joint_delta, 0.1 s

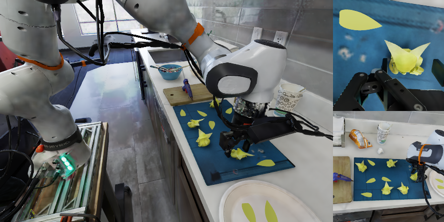R joints -27 26 8 -109 -4 135 -112, 589 -212 25, 0 1 -100, -100 -8 0, 69. Camera 289 -535 451, 17 82 -55, 97 -22 -4

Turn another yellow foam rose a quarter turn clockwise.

R502514497512497503506499
